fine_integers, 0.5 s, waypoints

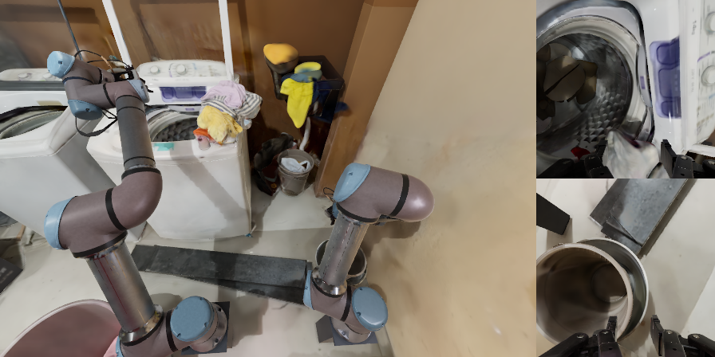R 445 -362 396, -14 -7 -99, 90 42 -15, 39. L 767 536 1001, 65 -37 -66, 65 -17 74, 61. Camera -122 58 1420, 68 -4 -73, -5 -100 1
44546,-36235,39550,-16395,-25765,2029,3946,76740,53581,100058,19136,13439,4418,6116

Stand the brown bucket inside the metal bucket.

done
